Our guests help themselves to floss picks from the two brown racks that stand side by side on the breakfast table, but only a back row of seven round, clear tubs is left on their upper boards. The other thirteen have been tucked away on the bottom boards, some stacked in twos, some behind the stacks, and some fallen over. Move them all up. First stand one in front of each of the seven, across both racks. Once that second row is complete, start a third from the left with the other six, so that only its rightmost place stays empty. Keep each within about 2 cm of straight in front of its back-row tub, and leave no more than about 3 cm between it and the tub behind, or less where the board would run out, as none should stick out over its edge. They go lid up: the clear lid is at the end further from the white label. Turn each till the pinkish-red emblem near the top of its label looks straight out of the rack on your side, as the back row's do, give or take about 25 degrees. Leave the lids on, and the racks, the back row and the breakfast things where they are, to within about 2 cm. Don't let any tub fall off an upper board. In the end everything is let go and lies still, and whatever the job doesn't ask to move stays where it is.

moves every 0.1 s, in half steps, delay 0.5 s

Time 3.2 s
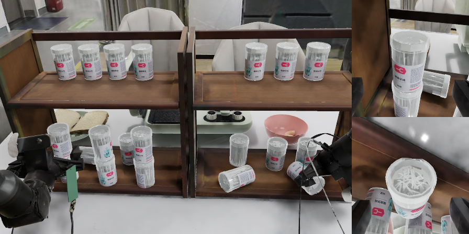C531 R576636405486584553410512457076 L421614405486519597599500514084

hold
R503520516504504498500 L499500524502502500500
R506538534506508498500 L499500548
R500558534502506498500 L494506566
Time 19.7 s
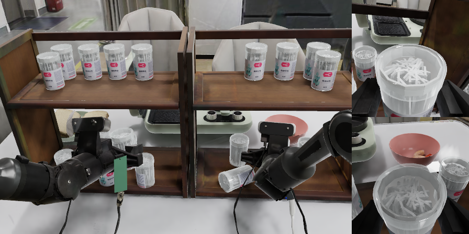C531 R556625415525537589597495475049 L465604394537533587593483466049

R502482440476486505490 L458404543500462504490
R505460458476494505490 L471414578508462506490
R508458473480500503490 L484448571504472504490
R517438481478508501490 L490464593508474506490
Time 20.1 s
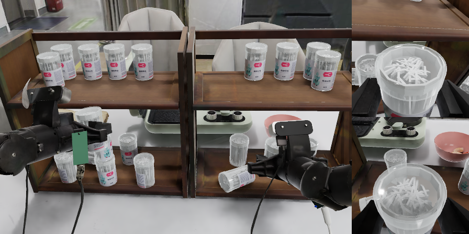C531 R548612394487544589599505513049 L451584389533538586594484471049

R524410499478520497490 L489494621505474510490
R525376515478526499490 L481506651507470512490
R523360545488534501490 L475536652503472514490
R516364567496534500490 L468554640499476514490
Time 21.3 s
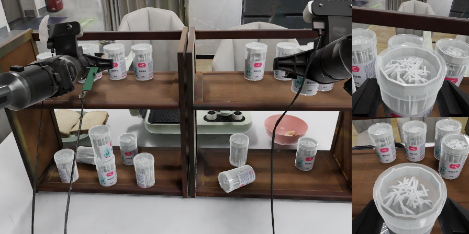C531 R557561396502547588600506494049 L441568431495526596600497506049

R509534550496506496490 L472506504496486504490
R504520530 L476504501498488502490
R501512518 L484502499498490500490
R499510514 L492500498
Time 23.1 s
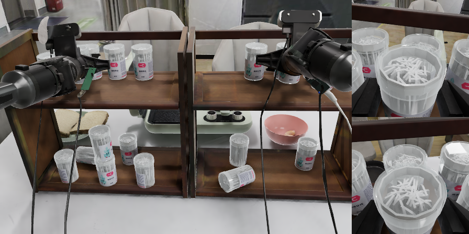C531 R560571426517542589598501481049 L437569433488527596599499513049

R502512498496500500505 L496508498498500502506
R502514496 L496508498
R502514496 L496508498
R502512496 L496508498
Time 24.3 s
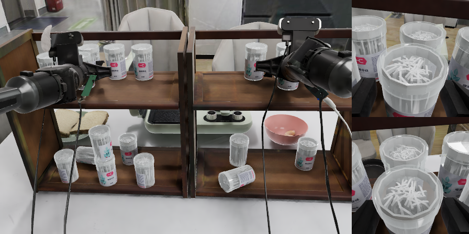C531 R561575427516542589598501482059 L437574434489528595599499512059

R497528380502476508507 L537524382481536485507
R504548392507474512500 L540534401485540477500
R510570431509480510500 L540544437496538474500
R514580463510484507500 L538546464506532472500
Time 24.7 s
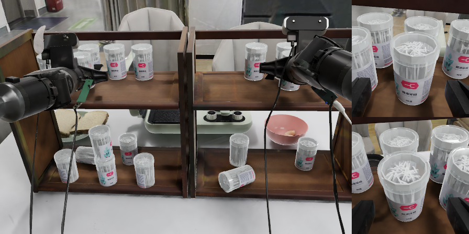C531 R560571416516543589598501482073 L437572422489529595599501511072

R514582499512490505500 L529548490514522473500
R517580519514492503500 L522546505519516475500
R518574539514496505500 L515548515521510477500
R519572551514498505500 L509550519521508479500
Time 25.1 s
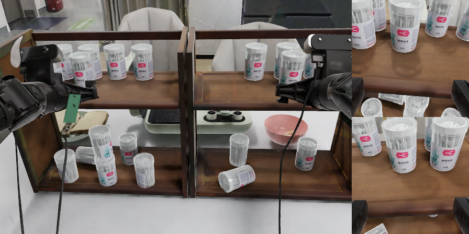C531 R561574396506543590600505492083 L439574402502539592600496499082

R526580561516504501500 L515536519519502481500
R519552547514506503500 L513530517515494487500
R533552550518514501500 L505536518514482493500
R542574562516522499500 L501546518508470502500
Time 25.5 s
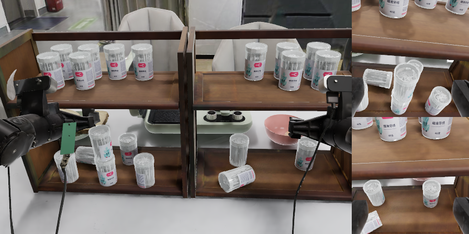C531 R567589391501538592600507497083 L441588396517539590598486488082

R535560550514518499500 L487538517506466506500
R541576550512524495500 L477546513499454514500
R534584558506524496500 L487558515493452522500
R530602570502524494500 L497574516486452533500
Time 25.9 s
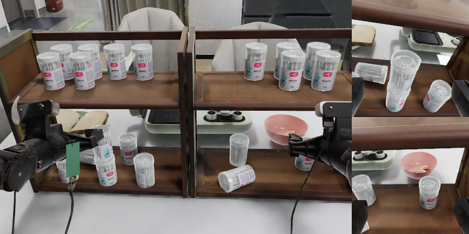C531 R570602397501534594600505498083 L442598396521535591597482484082

R524578565500518498500 L502562530488462529500
R516548561502512500500 L508544540491474521500
R509512542506506500500 L502522530497484514500
R508492526510506499500 L495506518503490510500
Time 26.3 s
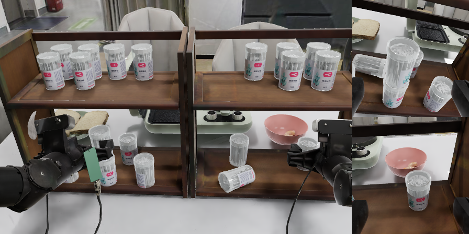C531 R575617405510532594599503489083 L446606396511536593599484495082

R505482514512504499500 L488498509504492508500
R505480512512504499500 L486496507506492508500
R505478512512504499500 L486494507506492508500
R505478510512504499500 L486494507506492508500
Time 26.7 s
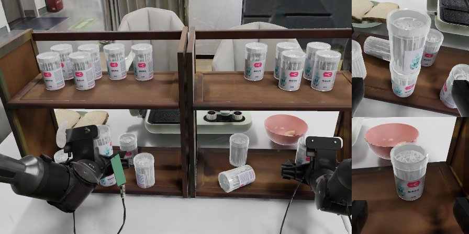C531 R578633413517539591598500481083 L449616400493545589599496511082

R504482508510504501500 L488492505506494506500
R502488506506504502500 L492494502504496504500
R502494504 L496496502
hold
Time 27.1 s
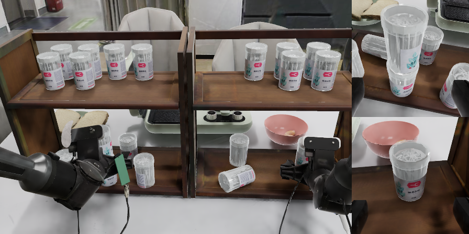C531 R578634414518538591598500481083 L449617401491546588599497511082

hold
hold
hold
R501508522500498500500 L503504524500502500500
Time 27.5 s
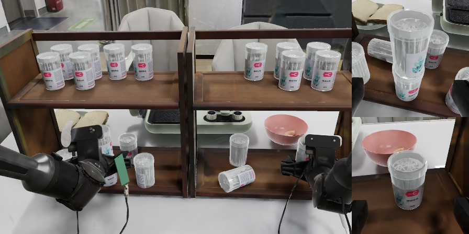C531 R579632416519535592598500479083 L448617402488544589599499514082

R503514544 L509508548500506498500
R506520564 L502514566
R514524569 L496518574500504498500
R516522563 L488516567500500498500
R515518553 L483510557500496500500
R510508533500500500484 L486502537502496498485
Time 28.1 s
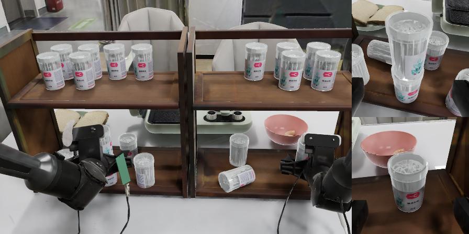C531 R579632418519534592598501479083 L448617403488543589599500514082

R507502520500500500484 L491498523502498498485
R504496508500500500492 L495494510502500496492
R504492504 L496492504
R504492500 L496490502
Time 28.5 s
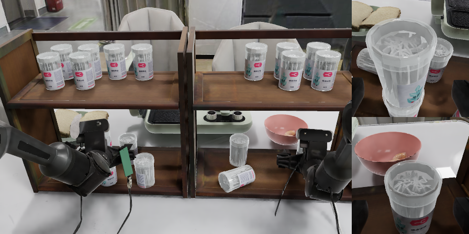C531 R580636429519534592598500480083 L448620415488544589599501513082

R504492500 L496490502
R504492500 L494490500
R504492500 L494490500
R502492500500498500473 L496490500502498496473
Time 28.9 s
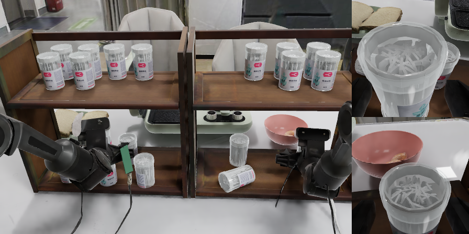C531 R581638432519534592598501480068 L447622418488544589599502513068

R500490500502498500473 L498490500502498498473
R498492500502498500487 L498492500502500498486
R498494500502500500492 L500494500502500500494
R500496500502500500492 L498494500502498500494
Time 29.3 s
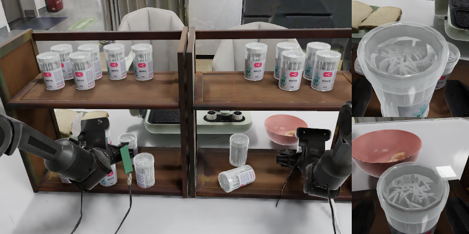C531 R581639432519535592598501479068 L447622418488544589599501513068

R500498500500500500492 L500496500500500500494
L500498500500500500504
hold
R496488494 L512488493502510502500
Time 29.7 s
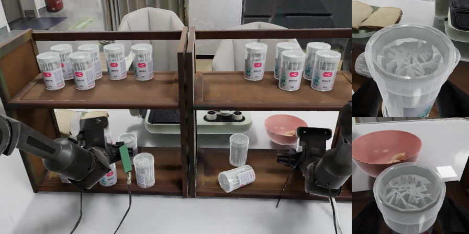C531 R581638432519535592598500480049 L446622418488544589599500513047

R491476488502498500490 L523474487504520506500
R470466462504492502490 L548472463509542510500
R452464437504488502490 L565478440513558515500
R436464406500480504490 L580500423511570515500
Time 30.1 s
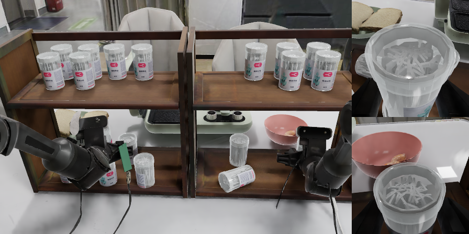C531 R581637433518534592598501480049 L446621419488543589599499513047

R427460388498472502490 L587516415509574513500
R430460376490468503490 L595534416505574512500
R436464372482468499490 L595542418503572510500
R446466371476472497490 L596546426500574506500
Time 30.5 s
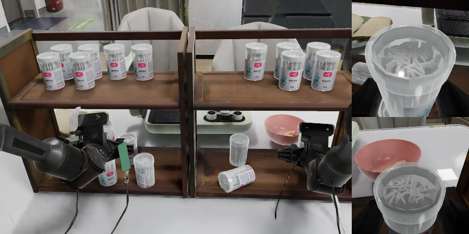C531 R580632429517532593598501481049 L450616416499539592600502501047

R454470373474476496490 L598552432498576502500
R461460384474482494490 L596562434492578498500
R466452394474486494490 L596568432486580497500
R473434425474496494490 L592566438482580495500
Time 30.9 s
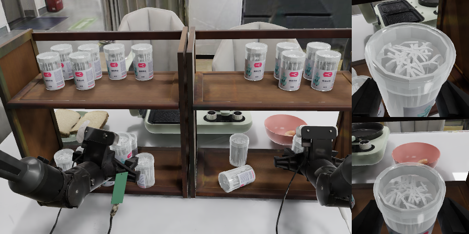C531 R569621411503532595600503496049 L464618402534537587591511460047

R479414457474504498490 L589562445480582493500
R479394489476514499490 L577556455480574493500
R481382509478520499490 L568552464480566495500
R476378535484530501490 L551538483486546495500
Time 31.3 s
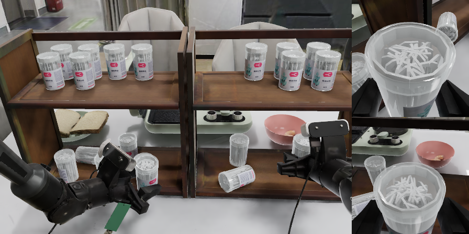C531 R561608391491538592600501510049 L480627390567541562563514424047

R469382556488534499490 L538528500490530495500
R462416594496538498490 L522512505492512494500
R457444625504542492490 L512502505492500494500
R461490651507544488490 L506496504494494492500
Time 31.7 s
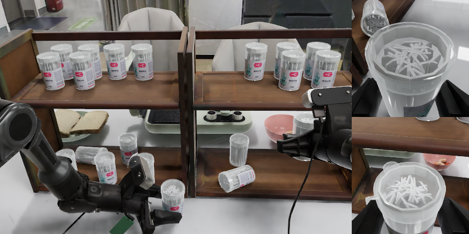C531 R556587383491544589600502509049 L495638382587545520520506402047

R466518660509546485490 L506494504494492492500
R477544650507540482490 L504494506494492492500
R490556633507536480490 L504494506494492492500
R506552600503530480490 L504496506496492494500
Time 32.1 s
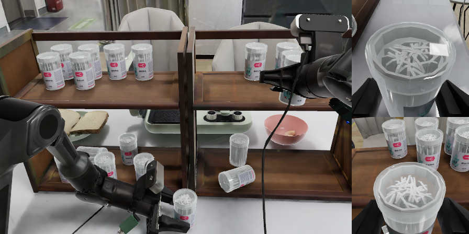C531 R549563391501542591599509494049 L500643381589546501500503400047

R521542575501526480490 L502498504496494496500
R528522540501520482490
R531510518501516482490
R530502506501514484490
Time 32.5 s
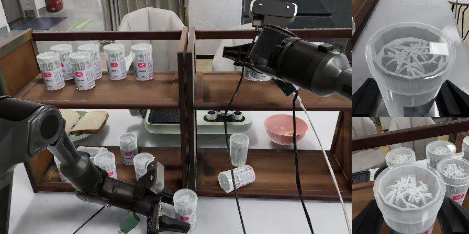C531 R540563415518537591597510477049 L500643380589545501500502400047

R530498502501514484490
R528500502499514484490
R528500502499514484490
R526500500499512486490
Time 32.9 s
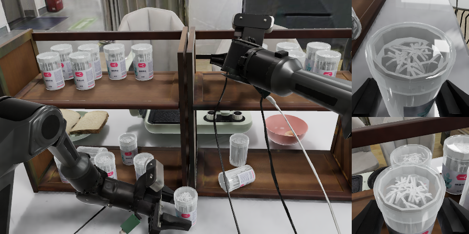C531 R538571427525537590595507471049 L500642381590543503503500400047

R522500499499508490490
R514500499500506494490
R508502498
R504502498
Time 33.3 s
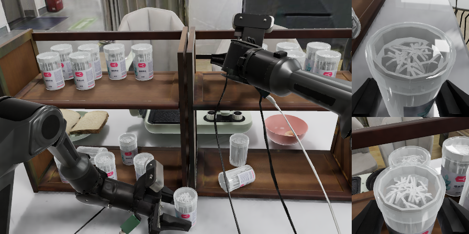C531 R539570427527536590595506469049 L500643381590543503503500400047

hold
hold
hold
R500516502 L502512500
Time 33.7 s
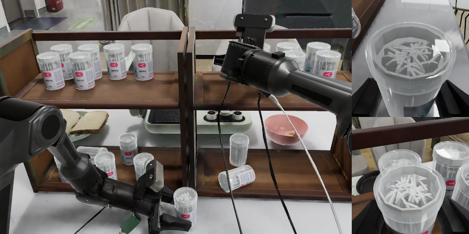C531 R542570427532534588594502466049 L500643381590543503503500400047

R502530504 L502524502
R500532504 L502522502
R498526504 L502514502
R498514502500498500514 L502504502504500500537
R500508500500498500513 L502500502504502500537
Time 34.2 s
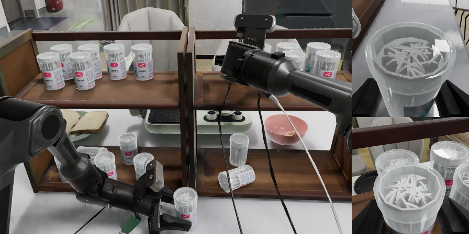C531 R542570427533534588594501465049 L500643381590543502503500400047

R500506500500498500508 L502500500504502500524
R500506500 L502500500504502500505
R500506500
R502506500
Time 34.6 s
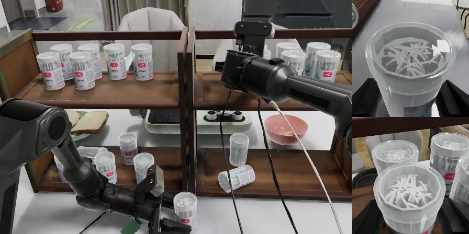C531 R543574427533534588594500465051 L500646381590544502504498400053

R502504498
hold
hold
R497492478500502500500 L499496516502480500500
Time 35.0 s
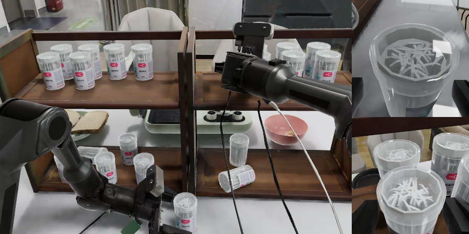C531 R542574428533534588594500466061 L500646381590543503504499400083

R493486458498504500500 L498494530504460498500
R478482437494496498500 L492494531502442500500
R462484426490486497500 L486492527502432502500
R452484409482456495513 L483492519498430504500
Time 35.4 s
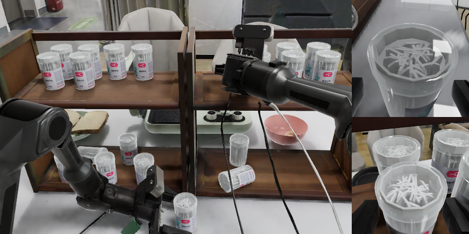C531 R542575428532534588594499466061 L500646381590543502503500400083

R448484395476432493513 L483494513498432504500
R457482386482420495516 L484494507496438506500
R463480386488418497511 L486494503496442506500
R476488403494432500505 L488494501494444506500
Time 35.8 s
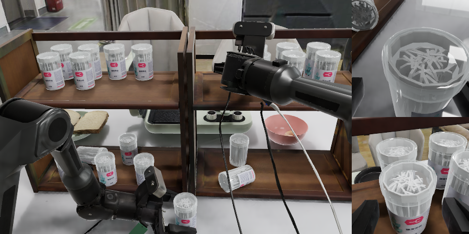C531 R540572421531534589595500467061 L500646384588542522525500403083

R479492419498446504500 L490494499494446506500
R479498445498464508500 L492494496492450506500
R480500467501476510500 L496492496494452504500
R475502489501484510500 L502488496494454504500
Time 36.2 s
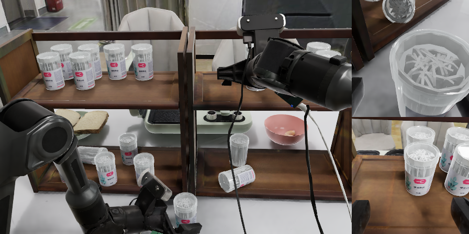C531 R536566403502543590600496500081 L498646385572545552559500419083

R470502506501488510500 L504486496492454504500
R465500514501490510500 L508486494490456505500
R463500516501490510500 L512486493488458503500
R463500516501490512500 L524484495488470499500
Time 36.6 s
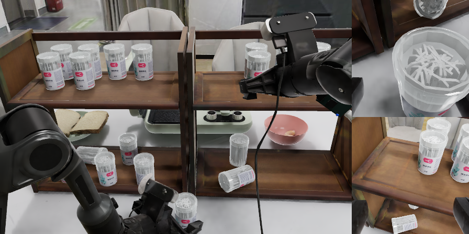C531 R538564388481545587597496524083 L496646385550550571581502442083

R463500516501492512500 L532484496490480497500
R469500516501494510500 L528488498492490496486
R477500511500496506500 L524492499494494500486
R486496505502496504500 L518496499498502502493
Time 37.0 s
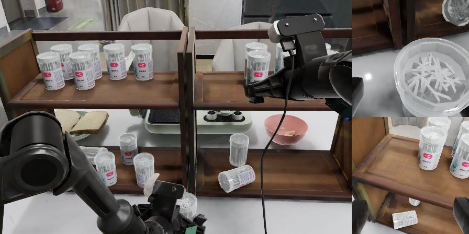C531 R539564385479546587597496526083 L495644384525553581595502469083

R492492500 L520496501502508502500
R496492500 L520496501504510502500
R498496500 L522494503504512500500
L524494503502512500500
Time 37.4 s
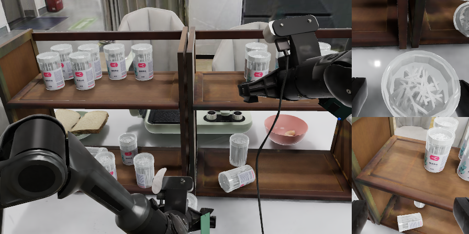C531 R537565387476545586596498528083 L497641384512558580599499486073

L520494501502512500500
L516496501502510500471
L510500499500506500471
L506500500500504500485
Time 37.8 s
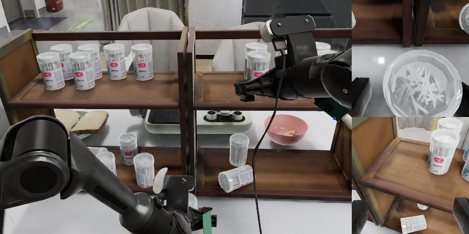C531 R535565388474544586596500529083 L496642384508559580599500490069

L502502500500502500492
L500502500498500500492
L498500500498500500492
hold
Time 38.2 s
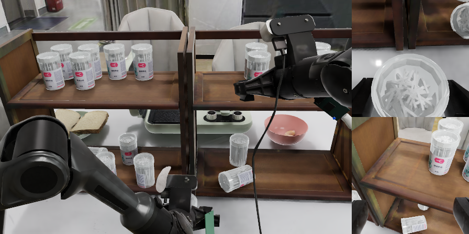C531 R535564388474544586596500529083 L498641384512558581599500486053

hold
L506486496496506494490
L512472491493514490490
L500440492489528477490
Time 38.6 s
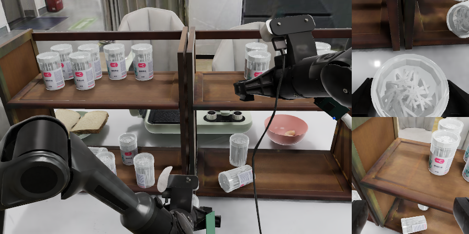C531 R535564388474544586596500529083 L499641384513558580599500484049

L484412495488540467490
L462388498488544461490
L450376497486542459490
L438372500484532467490
L430372502482524475490
L428370506483512485490
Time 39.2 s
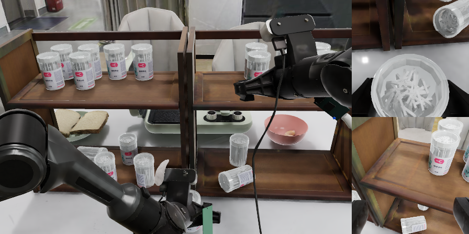C531 R535564388474544586596500529083 L500635382526561575596491474049

L429366512482502493490
L423364523484490503490
L424360529486482507490
L427354546495474510490
